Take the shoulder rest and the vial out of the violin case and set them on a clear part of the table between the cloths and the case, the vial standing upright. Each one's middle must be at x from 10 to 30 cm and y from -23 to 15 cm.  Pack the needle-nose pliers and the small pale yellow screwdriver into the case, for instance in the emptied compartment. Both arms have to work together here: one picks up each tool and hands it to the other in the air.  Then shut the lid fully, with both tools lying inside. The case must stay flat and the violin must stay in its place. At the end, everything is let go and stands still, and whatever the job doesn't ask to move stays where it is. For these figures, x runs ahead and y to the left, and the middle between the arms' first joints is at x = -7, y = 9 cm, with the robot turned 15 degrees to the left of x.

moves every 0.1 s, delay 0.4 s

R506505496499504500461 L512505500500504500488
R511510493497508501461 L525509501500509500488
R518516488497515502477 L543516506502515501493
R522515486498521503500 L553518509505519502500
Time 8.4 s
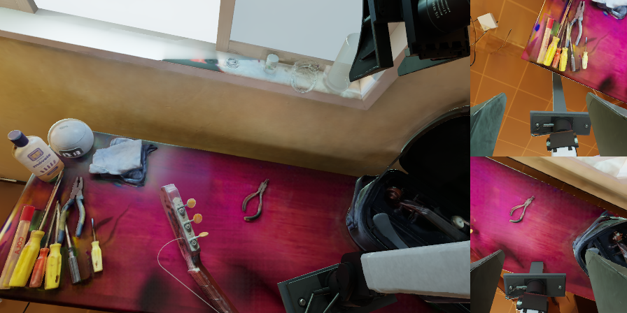C559 R564564328487587547596499528087 L408564281485588545595501530087

R526520481498529505500 L563525510505522502500
R529526480497534505500 L567529511504523502500
R531533478495539506500 L570534513502522501500
R532535478495542506500 L569535513501521501500
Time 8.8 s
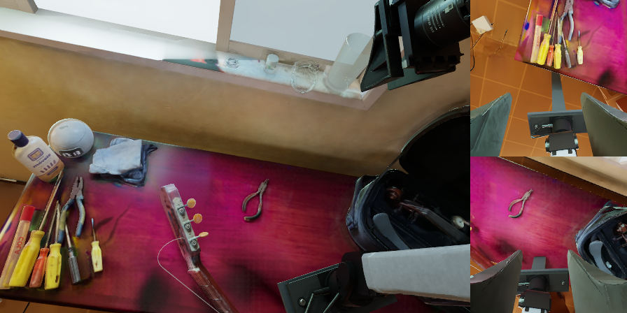C559 R568569326490590543598501520048 L418570283492589545599500517075

R533536478496544506500 L569535513502519501500
R533535478497545506500 L569534513502518501500
R532535478497546505500 L569535513502516501500
R532536478497547504500 L568537514501514501500
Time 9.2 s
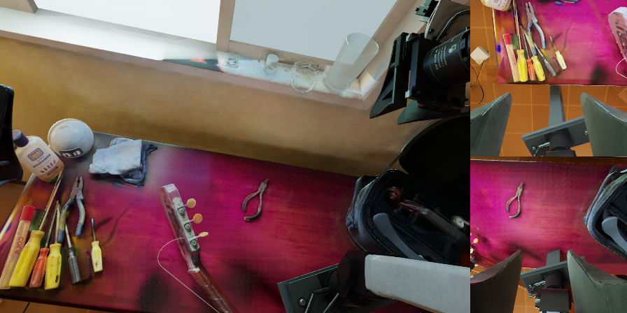C559 R577580319500592539599506487048 L442582287506587548599501486075

R532537478496548504500 L570532516503512500500
R533537477496548504500 L571527518504510499500
R532537477495548503500 L573525518505509498500
R532537477495548503500 L573525518505507497500
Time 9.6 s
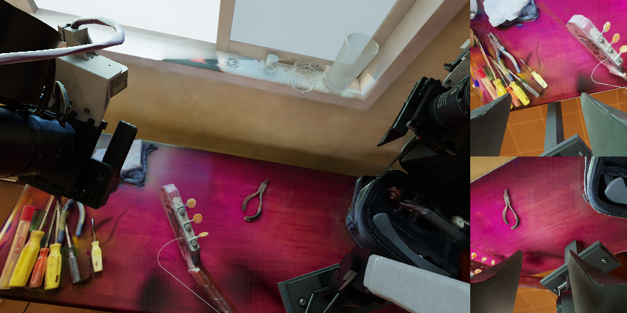C559 R586592312509595531585509449048 L464592292517586549593502464075

R532537478494548503500 L574524519506506496500
R533539478493548503500 L575521521507504495500
R532539477492548503500 L574521522508502494500
R533538476492547502500 L573523523508501493500
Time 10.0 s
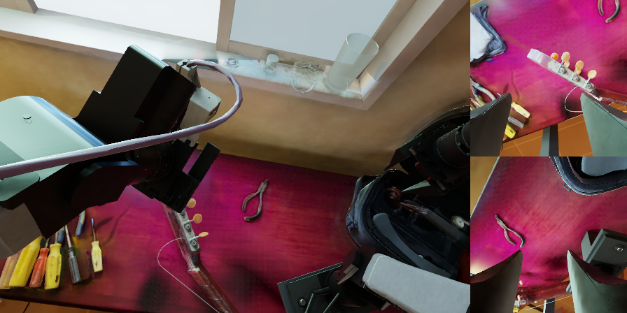C559 R596605304515597518551508414048 L489603297526583549586503449075

R532537477491546501500 L565531521507499493500
R532537477491545501500 L558537520506498494500
R529536478491542500500 L539554511502496498500
R526535478491540499500 L526568505500495501500
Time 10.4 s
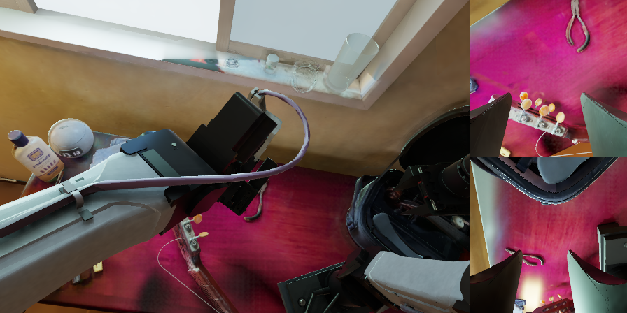C559 R606618297515599502504502400048 L514615302534580550581502441075

R522532481491537498500 L515572502499494502500
R520531482492535497500 L510574501499493502500
R518526486493531496500 L506563501500493500500
R516521488493527495500 L503554501501493499500
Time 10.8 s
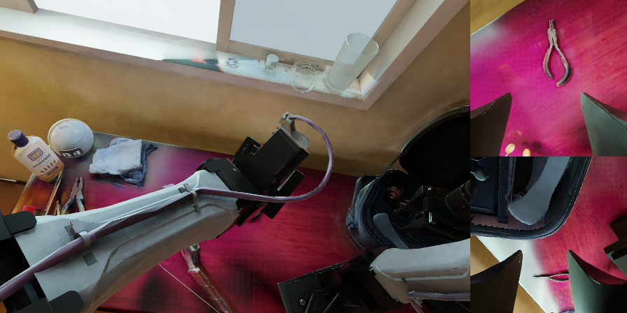C559 R617632290508599486455491411048 L534633307539575553580501440075

R514514492495520494500 L503533503502494498500
R514508495496515494500 L505517506503495497500
R510504496497510495500 L504507505503496498500
R507503496497507496500 L503504502502497499500
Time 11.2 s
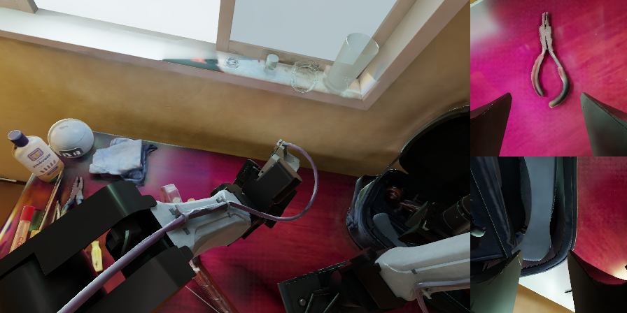C559 R622641286502598478429486431048 L538655308536575555583500445075

R507501497498505497500 L502505500
R505501496498503497500 L502505500
R505501497498503498500 L502505500
R505501497498503498500 L502505500
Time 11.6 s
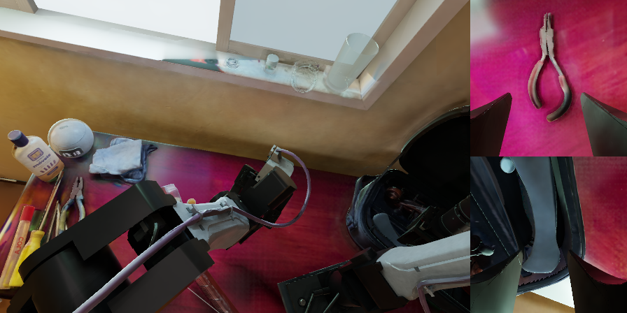C559 R624644285502597476421486441048 L539660310536573558585499448075

R504501497498502498500 L502504499
R503500498 L502501500
R502500499 L502499501
L502498502
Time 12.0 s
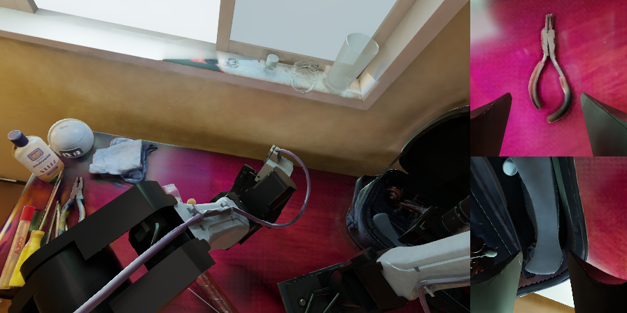C559 R625644285502597475419487442048 L539661310535573559586499449075

L501498502
L501498502
L501499501
L502498501
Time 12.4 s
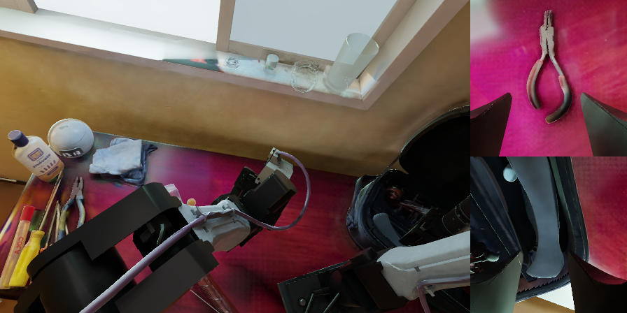C559 R626644284503596474418487444048 L539662310535573559586500449075

L501498501
L501498501
L502498501
R496506500499499503500 L501504500499501500500
R492512499499498507500 L501510498
R492517499498498508500 L501515497498502500500
R493517501499498507500 L501518496498502500500
R497515503501498505500 L502515497
R499513503501498503500 L503512498
R499509503501498503500 L504507499499502498500
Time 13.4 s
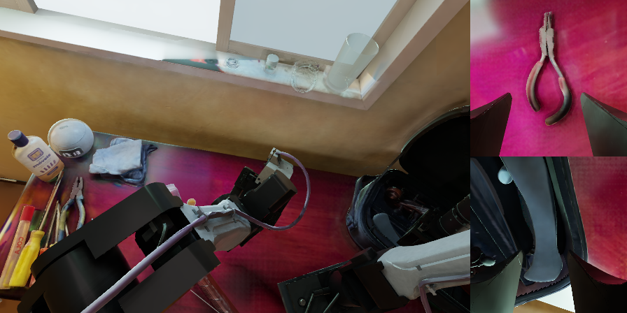C559 R625647284500596472419484444048 L539663310535573559586500450075

R498506503501498503500 L505503499
R499503503 L504501499
R500502504 L503501499
R500501504 L503501499
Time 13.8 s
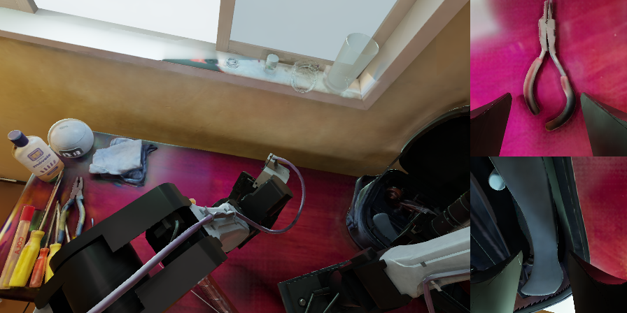C559 R624652284497595470420480444048 L539668309534573559586500449075

R500500504 L502501499
R500500504
R500500504
R500500503
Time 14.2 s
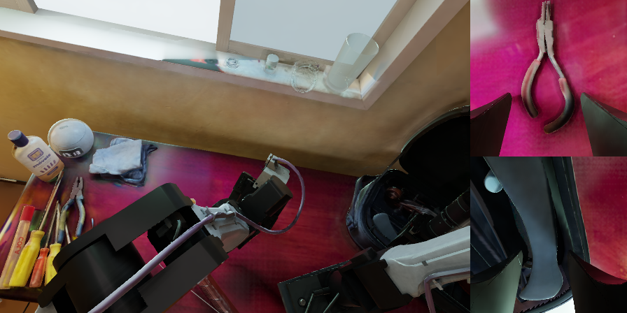C559 R624653283496595470420478444048 L539669310535573559586499449075

R501499503
R502499502
R502499502
hold
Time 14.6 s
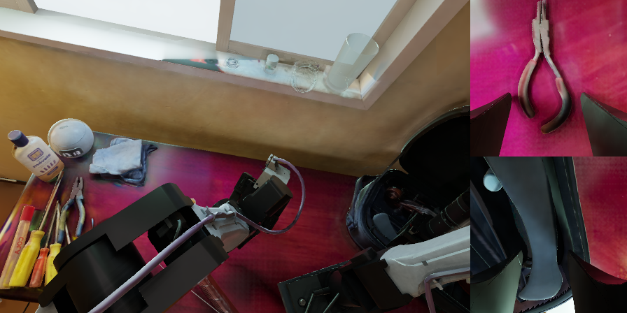C559 R624653284495595470421478443048 L540669309537573558585498448075

hold
hold
R500500500500501499460 L499500500501500500460
R500500500500501499460 L499500500501500501460
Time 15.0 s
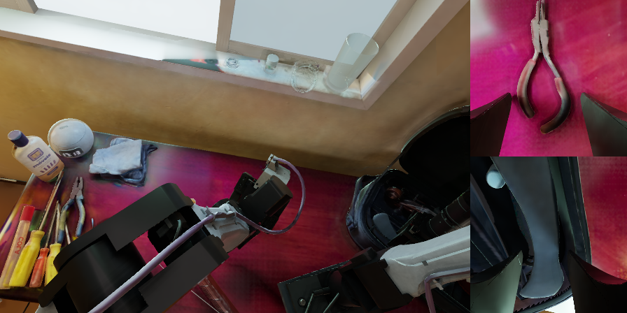C559 R624653284495596471421479442048 L540669309537573557585498448075

R500499500500501499470 L497501500501500502460
R500497500501500499469 L496501500501500502460
R504490502502501497469 L496499501501499502460
R508483504503501494490 L496499500501499502460
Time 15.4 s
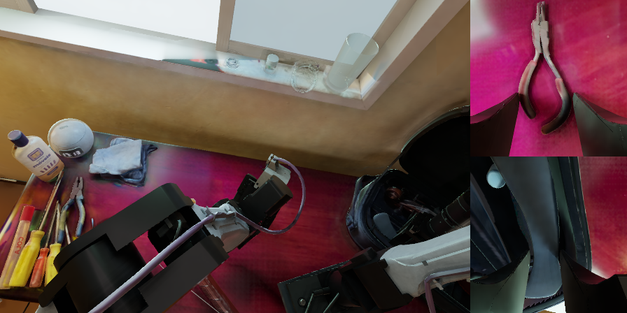C559 R624653284495596471421479442032 L540669309537573558585497448057

R510470508504499492490 L497494501
R509460510505498491490 L498489502501500501490
R500455511503496495490 L498476502
R490455512501494498490 L497464502502499500490
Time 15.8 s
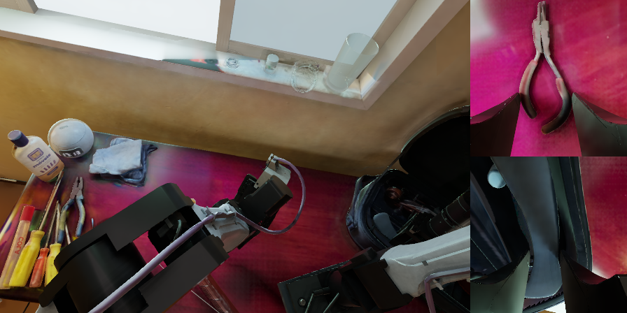C559 R624653285496596472421479442033 L540669309537572558585498448056

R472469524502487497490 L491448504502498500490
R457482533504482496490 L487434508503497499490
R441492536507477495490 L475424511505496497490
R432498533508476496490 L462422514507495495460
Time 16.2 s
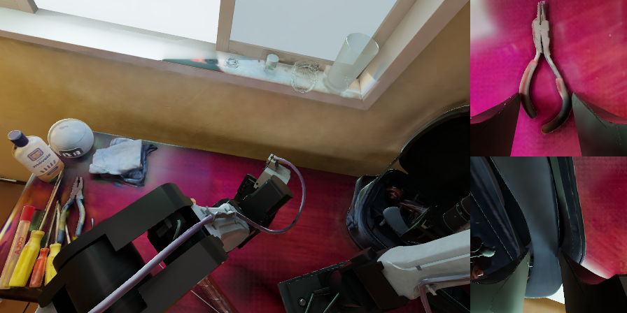C559 R624642286499596473422483440033 L539669309536574557585499448056

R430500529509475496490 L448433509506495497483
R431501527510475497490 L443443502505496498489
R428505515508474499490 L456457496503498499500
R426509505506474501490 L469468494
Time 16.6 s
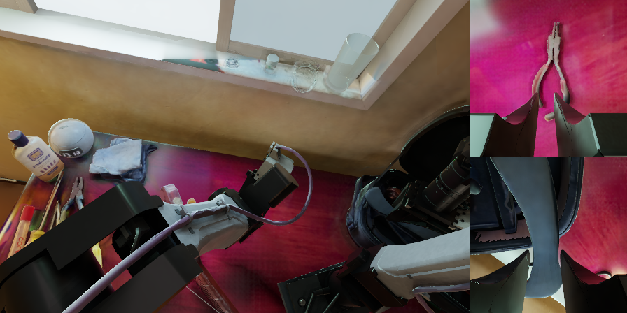C559 R610636297509597478439488422033 L535653309535574558586499450013

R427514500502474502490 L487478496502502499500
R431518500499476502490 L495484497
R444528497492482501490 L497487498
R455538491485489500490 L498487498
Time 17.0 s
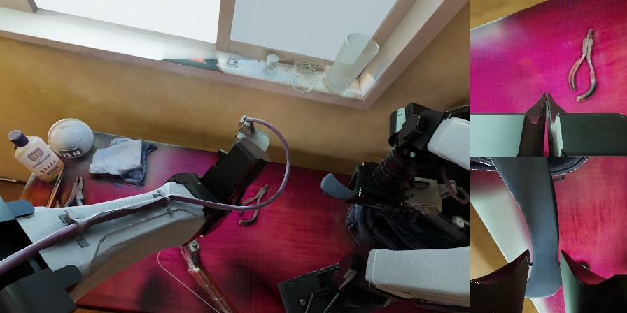C559 R586637306518598493470498404033 L520637312532570564589499455000

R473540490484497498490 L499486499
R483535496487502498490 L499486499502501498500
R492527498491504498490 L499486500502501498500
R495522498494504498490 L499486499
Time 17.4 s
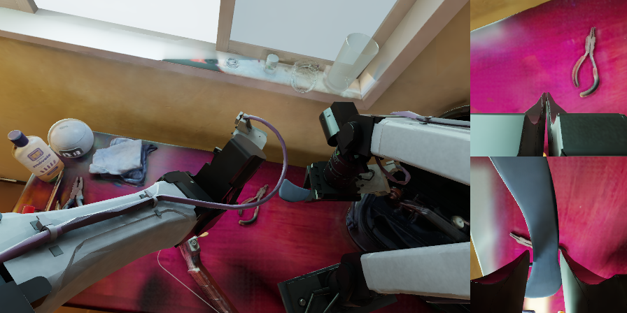C559 R564644306518598494501494400033 L518635311532570564589500455000

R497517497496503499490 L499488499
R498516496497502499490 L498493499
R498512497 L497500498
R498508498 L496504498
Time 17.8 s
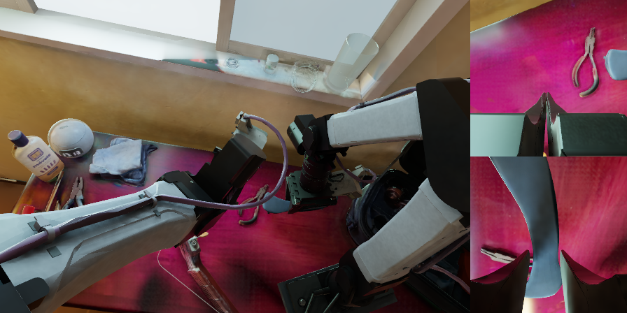C559 R559656304520596479501478402033 L518634311533569564589500454000

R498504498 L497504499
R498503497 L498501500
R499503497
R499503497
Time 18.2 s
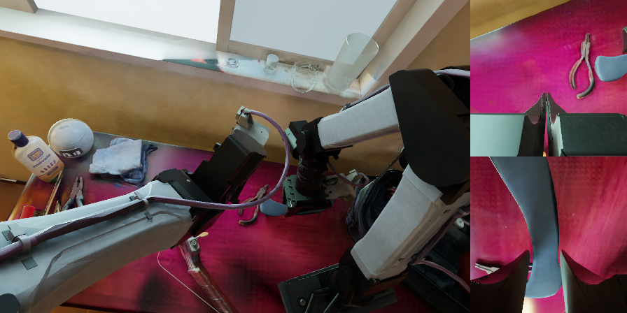C559 R559661303521595476499475403033 L519631311535568565588499453000

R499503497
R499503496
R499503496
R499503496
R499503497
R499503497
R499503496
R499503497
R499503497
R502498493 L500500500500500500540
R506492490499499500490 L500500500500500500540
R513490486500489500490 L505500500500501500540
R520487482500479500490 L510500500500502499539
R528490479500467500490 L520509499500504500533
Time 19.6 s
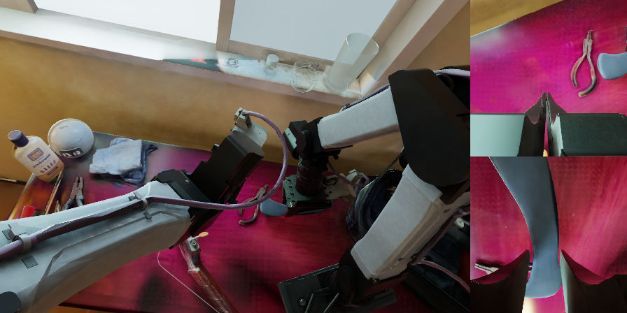C559 R559661303521595476499475403033 L518632311534568564589500454006

R533494477500459499490 L530518497499505500515
R534499473498456498490 L539532497498507501500
R533501472496455497490 L546545494498508502500
R526504479496464497490 L543548492497508501500
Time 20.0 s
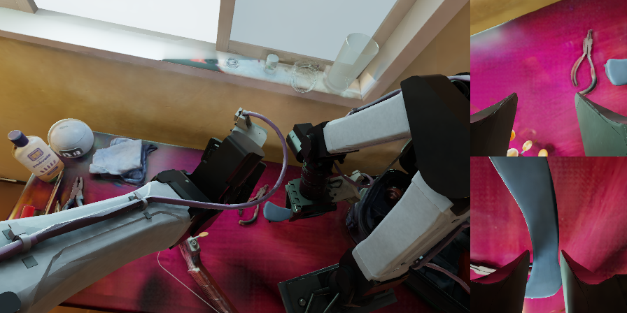C559 R562659300522595478510476403033 L518632311534569564589500453070

R519506486496474497490 L537546491498507501500
R512504495498484498490 L533540492499506500500
R508503499499490498490 L532538493499506499500
R506502498499494498490 L525533493499505500500
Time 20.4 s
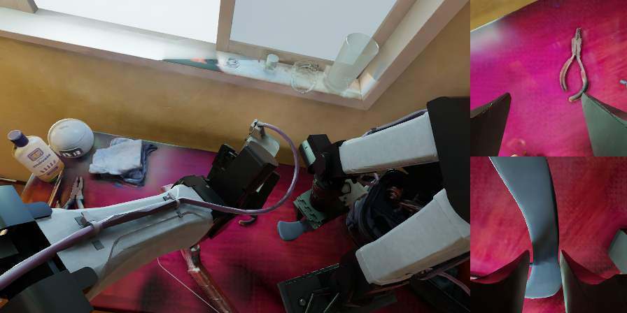C559 R570660293527596489546477414033 L526641310536570561586500449077

R506501498500497498490 L517530493499504500500
R506501498500497498490 L513520495
R506501498499497497490 L511514496
R506501498500497497490 L510513495
